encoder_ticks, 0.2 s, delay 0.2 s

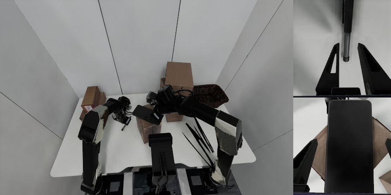R joints 47 107 -105 40 10 -9, 285 16 247, 37 66 -65, 87 -49 0, 97. L joints -23 120 -90 52 0 5, 342 185 37, 10 -4 -99, -47 -88 -1, 29. Camera -106 36 799, 66 -2 -75, -6 -100 -3
2583,3263,855,2504,2164,1944,97,1787,3417,1027,2643,2043,2101,29

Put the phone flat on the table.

2586,3261,871,2491,2159,1944,97,1787,3417,1027,2643,2040,2101,28
